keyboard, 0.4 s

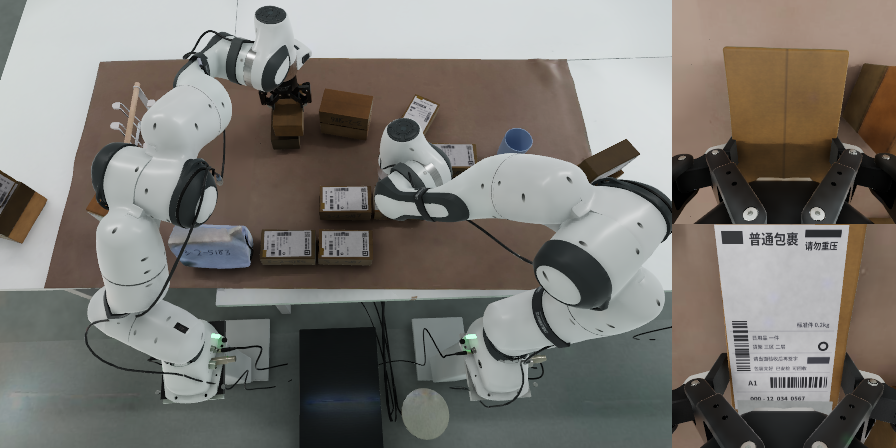R 138 1100 509, 2 100 -1, 0 -1 -100, 88. L -152 1034 777, 1 100 0, 100 -1 4, 79. Camera 1135, -1 93 37, 100 1 0

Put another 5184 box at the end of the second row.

R> a9 r36 w6 i3 q9 j8 L> d14 r41 s23 k3 e3 l12 x40
